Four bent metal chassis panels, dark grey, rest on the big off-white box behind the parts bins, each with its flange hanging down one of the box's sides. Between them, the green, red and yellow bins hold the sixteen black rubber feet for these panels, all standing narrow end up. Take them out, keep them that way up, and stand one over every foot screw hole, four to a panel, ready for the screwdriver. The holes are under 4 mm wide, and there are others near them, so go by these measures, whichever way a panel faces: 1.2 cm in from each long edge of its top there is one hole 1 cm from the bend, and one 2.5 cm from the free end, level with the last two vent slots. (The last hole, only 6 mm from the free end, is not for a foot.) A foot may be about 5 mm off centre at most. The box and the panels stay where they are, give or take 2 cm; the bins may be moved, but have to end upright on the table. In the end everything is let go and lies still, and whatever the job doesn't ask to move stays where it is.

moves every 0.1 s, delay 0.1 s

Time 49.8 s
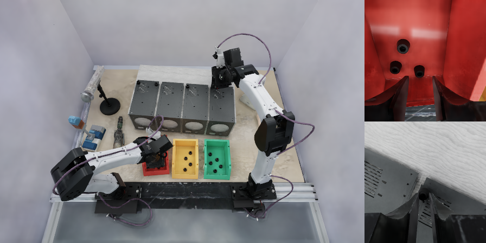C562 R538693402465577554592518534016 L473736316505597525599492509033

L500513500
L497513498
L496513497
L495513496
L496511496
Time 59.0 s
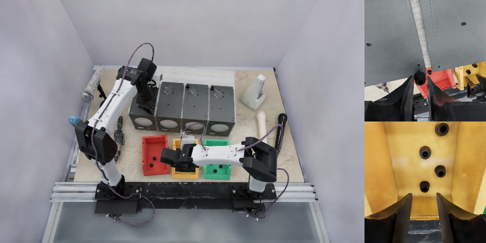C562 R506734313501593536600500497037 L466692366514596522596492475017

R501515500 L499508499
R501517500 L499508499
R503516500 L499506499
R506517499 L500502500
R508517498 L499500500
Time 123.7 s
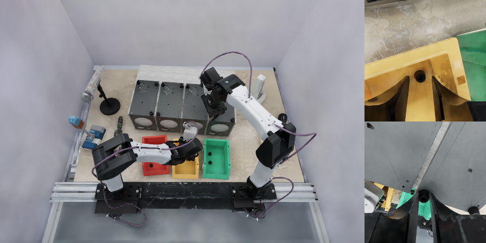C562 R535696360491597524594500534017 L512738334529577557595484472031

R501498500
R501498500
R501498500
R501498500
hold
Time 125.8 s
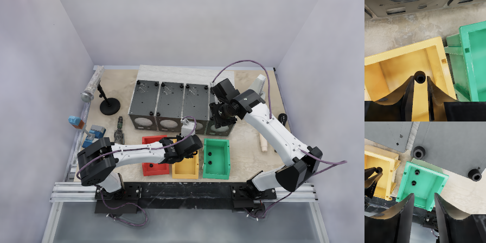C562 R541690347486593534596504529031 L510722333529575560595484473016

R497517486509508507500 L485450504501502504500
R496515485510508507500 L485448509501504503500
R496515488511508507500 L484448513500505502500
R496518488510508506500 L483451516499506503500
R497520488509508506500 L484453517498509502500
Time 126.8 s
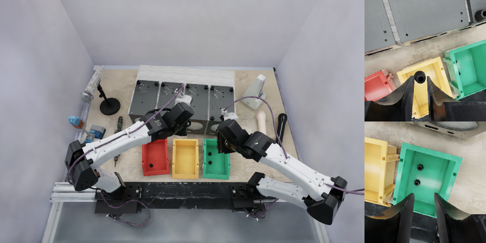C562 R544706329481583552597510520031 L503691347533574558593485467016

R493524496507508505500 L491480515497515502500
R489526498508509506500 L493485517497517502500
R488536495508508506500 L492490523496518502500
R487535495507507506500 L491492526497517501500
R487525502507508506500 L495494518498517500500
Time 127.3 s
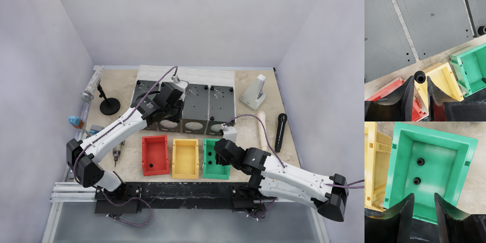C562 R544719322480579558598512518031 L497685358537576553590486458016

R487518505506508506500 L501500508498516500500
R487515506505506505500 L503502503499514499500
R490516504504505504500 L504502502500511498500
R492515504504504503500 L504502503500509498500
R493511503503503502500 L504502503500507498500
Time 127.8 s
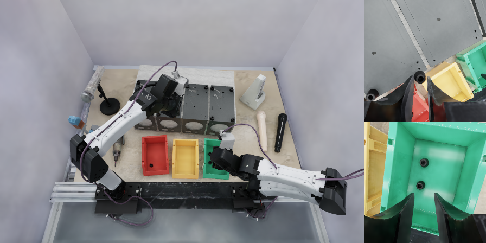C562 R541727321478575562598516515031 L496687362542578547585486449016

R494510504503503501500 L504505502500506498500
R495510503502503501500 L505507501500505498500
R496512502502503500500 L504508501500505498500
R497513501 L505506501500505498500
R497511502 L505503502501505497500
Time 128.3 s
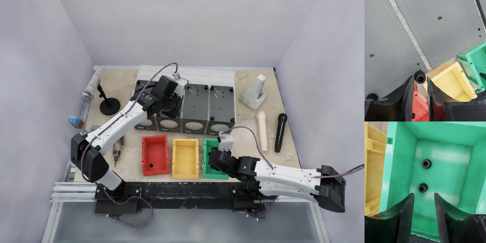C562 R539730322478574563597518514031 L496690363542578546584486447016

R498509502 L505501502501504497500
R499506503 L504500501500504497500
R499505502 L504498501500504497500
R500505502 L504497501500504497500
R501505501 L503497501500504498500
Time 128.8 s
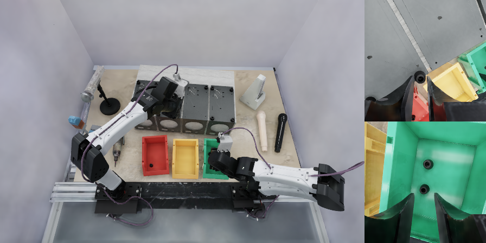C562 R539731322477574564597519513031 L496691363543578546583485446016

R501506501 L503498501500503498500
R501505501 L502498500
R501503501 L502498500
hold
hold
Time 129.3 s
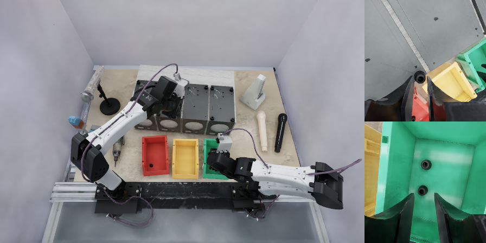C562 R539732322479573565598517512031 L497691363546577544581484444016

hold
hold
hold
R498505500 L500502502
R496509500 L500504503
R495510500 L500505503
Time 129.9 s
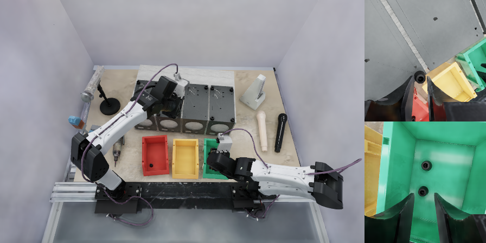C562 R539733322479573565598517512031 L497691363546577544581484444016

R495508501 L500507502
R494506502 L500508499
R495506502 L499510498
R496505501 L498510497
R497505500 L499507497
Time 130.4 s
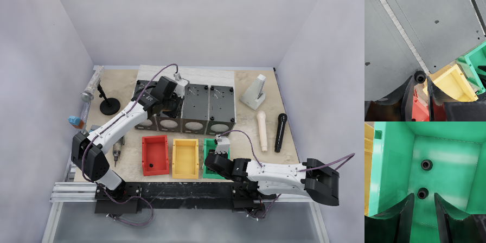C562 R538737322480574564598516512031 L497692364546577545581483444016

R498505499 L499505498
R499504499 L499504498
R499502500 L499504498
R498499501 L498504497
L498504497
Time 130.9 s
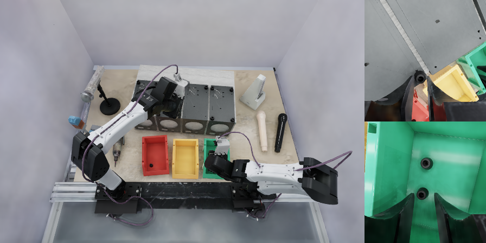C562 R538738322479574565598517512031 L497693364546577544581483444016

L499502498
hold
L500498500
L500498500
L500498500
L500498500
L500498500
L500498500
L500498500
L500498500
L500498500
L500498500
L500498500
L500498500
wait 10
R499499500500500501480 L500499500501500500516
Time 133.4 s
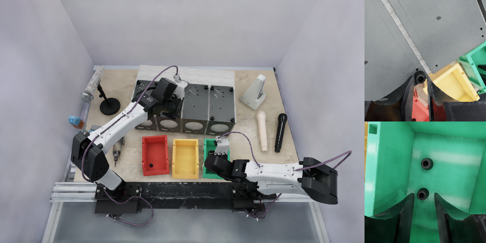C562 R538738322479573565598517512031 L497694363546577544581484444016

R499499500500500501480 L500499500501500500516
R499499500500500501486 L500499500500500500513
R499498500500500501495
R500491500500500500495 L497493498500499501500
R501484499500500500495 L495486496500498502500
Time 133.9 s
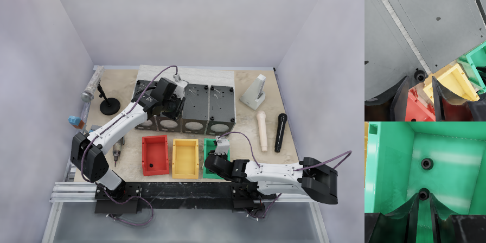C562 R537738322479573565598517512017 L497693363546577544581484444031

R503472498500499498505 L488485486501492504500
R507466496500498496500 L481484477501487507500
R512462496499496493500 L478493467501483508500
R517462495498494490500 L475505464499481509500
R519470495498494488500 L474518469497481510500
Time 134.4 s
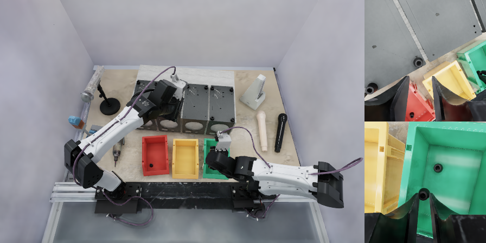C562 R535724322475571566597522513017 L494686358540575553586489450031

R518472501498489488500 L473526472495480512500
R516473506497486488500 L475527473495480512500
R513474509497484490500 L476525474496481511500
R503472511497478493500 L474526471496480511500
R497474513497474494500 L471526470497478511500
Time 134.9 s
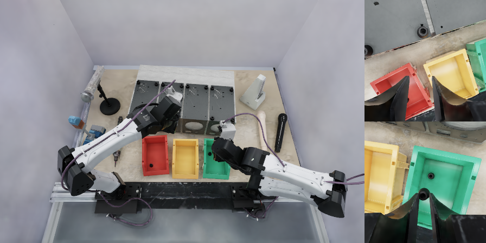C562 R538710328476571566597515520017 L489691347523578557594497466031

R495482509496476495500 L474524475497481510500
R489481511496473496500 L472526474497480511500
R485480512496470497500 L470528473497479512500
R486484509496474499500 L473524477498482511500
R485480512497473500500 L471527475497482512500
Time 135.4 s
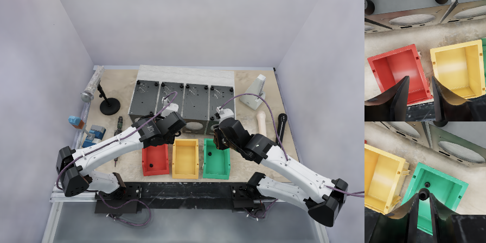C562 R538700337467573560592511537017 L484698337507581558598503483031

R482479512497470501500 L468528474498480512500
R484483509498475501500 L471525479498483511500
R484482512498474502500 L470529477497483512500
R483482511497471502500 L468531478498482513500
R481479518497468502500 L466539475497481515500
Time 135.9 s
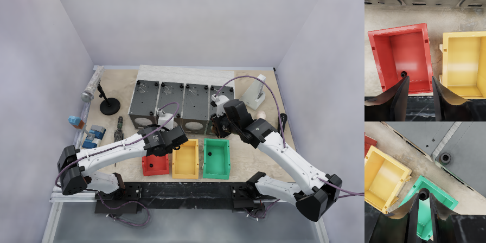C562 R535693345456574551582511556017 L479705329494582556600507499031

R481479522497468503500 L465545473496481516500
R481487515497467503500 L466545479497481515500
R482491510496468504500 L468541485498483514500
R485495504496472504500 L473533490499486513500
R487500500496475504500 L477528493500490511500
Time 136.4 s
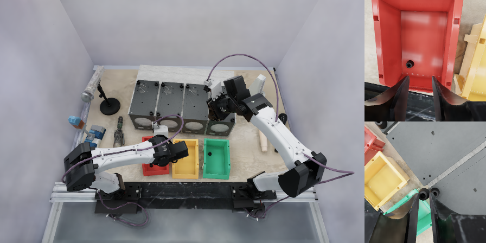C562 R531686358444575536564511576017 L472720321477584549597517517031

R488503497496479504500 L481524495500493509500
R489504497496482505500 L482522496500495509500
R490504497496484505500 L484518497500496509500
R491501496497487505500 L485515497500496509500
R492501493497489505500 L484514497500497509500
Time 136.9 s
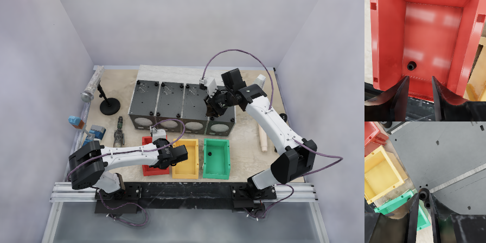C562 R529689362440576525551512585017 L470727320472584547595519523031

R492502492497491506500 L483513497500497509500
R492504492497492506500 L481514497499498509500
R492506492497493505500 L481514497499498509500
R493508492497493505500 L481513497499498509500
R493508492496494505500 L483510497499499510500
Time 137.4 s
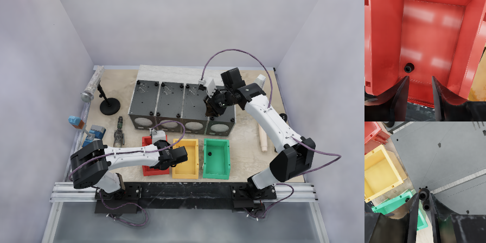C562 R528689362439576523547512588017 L470730320472584547595518525031

R493508492496494505500 L483508497499499510500
R493507492496494505500 L483507497499499510500
R493507492496494505500 L483506497499499510500
R493507492496494505500 L482505496499499510500
R493507492496494505500 L482505496499499510500
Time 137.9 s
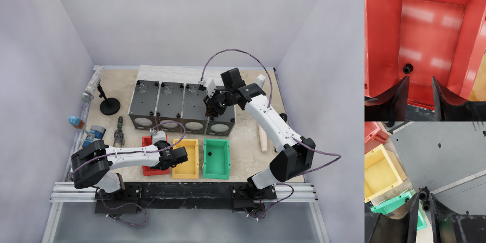C562 R528689362438575522546512588017 L470731320472584547595518525031

R494506493496495505500 L483504497499499509500
R495503495497497504500 L485501498500499507500
R496500496498498503500 L489499499500499505500
R497498498 L494498500501499503500
R499499499 L497499500
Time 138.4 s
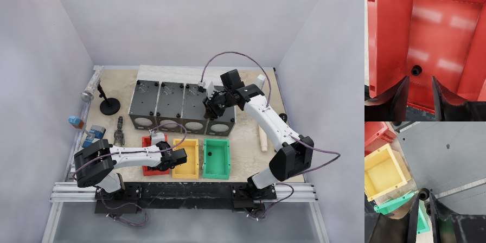C562 R526691360435574517542517589017 L466732319465582546593525525031

hold
hold
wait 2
R500503501 L500505500
R500505502 L499509500
R500505502 L499510500
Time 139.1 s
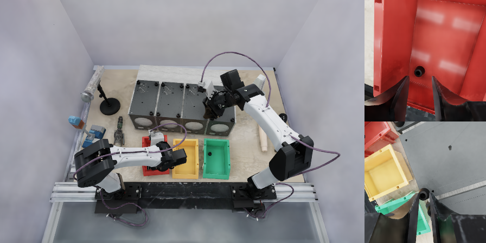C562 R526691360434573516541517589017 L465732319463581546593527526031

R500506501 L501510500
R500507500 L504510501
R501507499 L504511501
R501505499 L504510502
R500502500 L504509501
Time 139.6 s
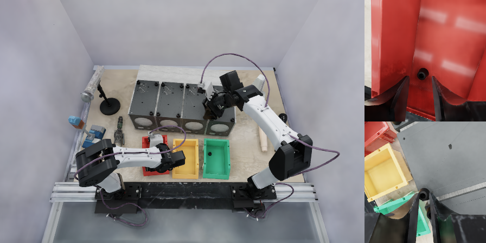C562 R526693360434574516541518589017 L463736318462581546592529526031

L503508500501501497500
L503507500
L504505501
L506503502501501497500
L506502502
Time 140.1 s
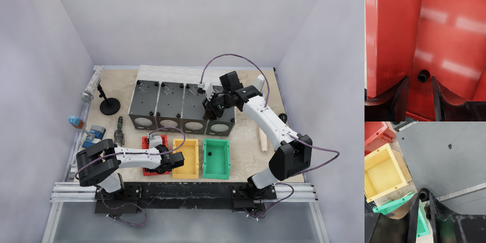C562 R526694360434573516541518589017 L462738318462581546592529526031

L505502502
L505502502
L504501502
L503501501
hold
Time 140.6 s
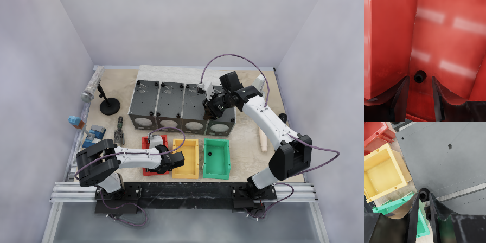C562 R526694360434573516541518589017 L463738318464581546593526526031

hold
hold
hold
hold
hold
hold
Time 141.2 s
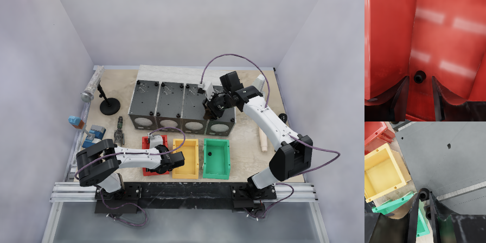C562 R526694360434574517542517589017 L464738318464581547593527526031

hold
hold
R500500500500500500516 L499500499499499500480
R500500500500500500516 L499499499499499500480
R500500500500500500512 L499499499499500500485
L500498499499500500495
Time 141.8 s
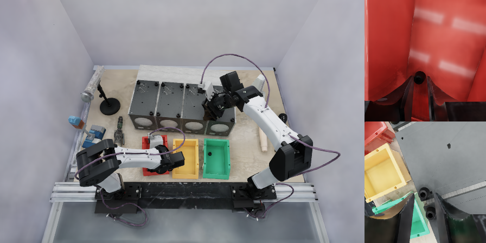C562 R526694360434574517542517589031 L464738318465581547593526526017

R502491499500501500500 L502491500500500500495
R503483499500502500500 L504484501500500500495
R508477493500509500500 L507472504500501499505
R511471487501515501500 L511462508
R513475482502520501500 L511453514501503497500
R515485478500522501500 L507450518500504499500
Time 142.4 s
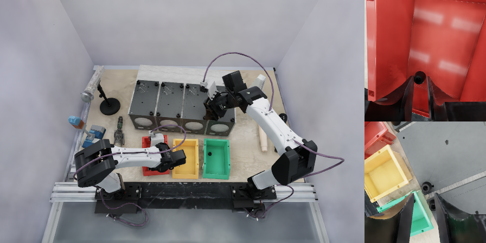C562 R528688359436573523549516586032 L466733319466581547594525525017

R512499482498519500500 L500456518500504500500
R510508487497519499500 L493457521500504502500
R509511490498520499500 L488458523500506503500
R509510490500519500500 L487458525500506502500
R509509489501520501500 L486457528501506502500
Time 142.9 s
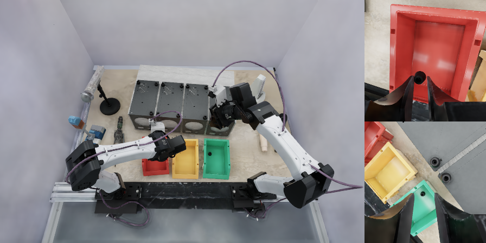C562 R534688349443574536567517573032 L467719327469582548595524521017

R510510491502521501500 L485457529501507502500
R508512493502520501500 L486460527501507502500
R509517494502521500500 L485460528502507501500
R510521495502523500500 L484459528502508501500
R509520497502521500500 L486463526501507500500
